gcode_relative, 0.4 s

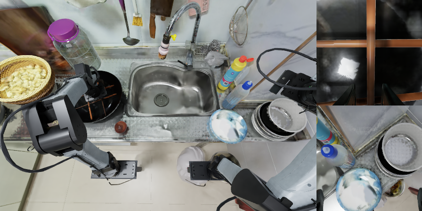R 217 -394 334, 45 -33 -83, -60 -80 0, 98. L 369 350 49, 29 12 -95, 39 -92 0, 28. Camera 4 8 709, 42 2 -91, 1 -100 -2

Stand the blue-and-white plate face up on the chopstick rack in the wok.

T1 G91 G1 X0.0 Y0.0 Z0.0 A0.0 B0.0 C0.0 S98.2
T2 G91 G1 X-8.1 Y-8.0 Z23.2 A-0.2 B0.3 C-0.1 S28.4
